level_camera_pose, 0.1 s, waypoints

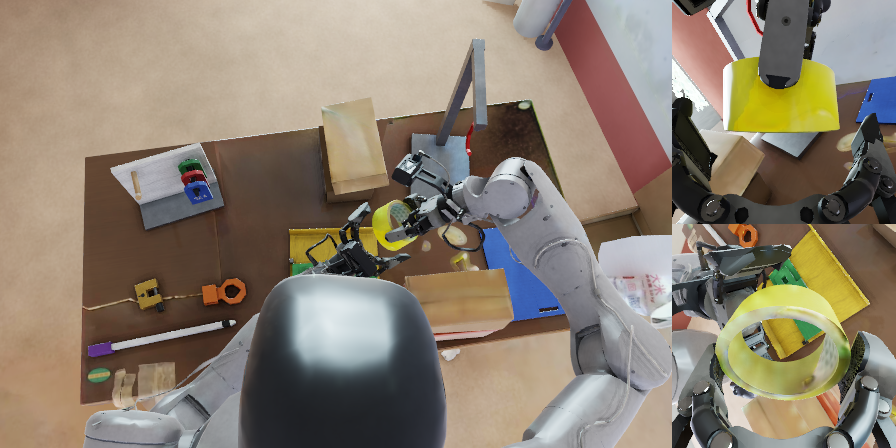R 134 980 372, -72 69 -2, 45 50 74, 102. L 122 990 367, 77 -23 59, 63 41 -66, 121. Camera 1224, 1 93 35, 100 -1 0
R534745343428569498545550574102 L531748342577477559563541434121

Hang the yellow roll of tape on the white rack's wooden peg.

R534745343428569498546549574062 L532747343577478560563542434121
